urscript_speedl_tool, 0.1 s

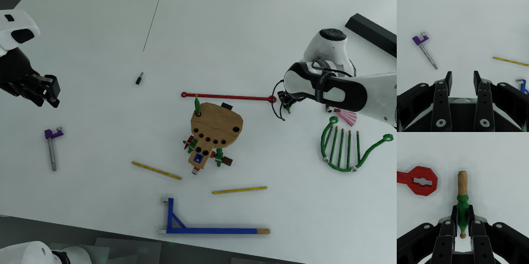R 376 741 502, 1 100 0, 99 -1 13, 16. L -371 444 306, 0 100 0, 100 0 -9, 38. Camera 756, 1 89 45, 100 -1 0

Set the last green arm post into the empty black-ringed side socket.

speedl(in_tool([-0.013, -0.021, -0.097, -0.06, -0.08, -0.23]), a=5) # right
rq_move(255) # right
speedl(in_tool([0.000, 0.000, 0.000, 0.00, 0.00, 0.00]), a=5) # left
rq_move(146) # left
